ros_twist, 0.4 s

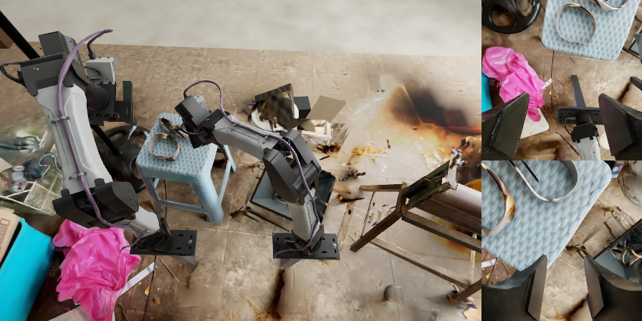R 336 116 108, 57 25 -78, 41 -91 1, 46. L 261 320 303, 46 1 -89, 2 -100 0, 87. Camera -148 -31 844, 48 2 -88, 3 -100 -1

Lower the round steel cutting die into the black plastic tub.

right_twist: {linear: {x: 0.016, y: 0.099, z: -0.047}, angular: {x: 0.04, y: -0.06, z: 0.10}}
right_gripper: {position: 0.046}
left_twist: {linear: {x: 0.000, y: 0.000, z: 0.000}, angular: {x: 0.00, y: 0.00, z: 0.00}}
left_gripper: {position: 0.087}
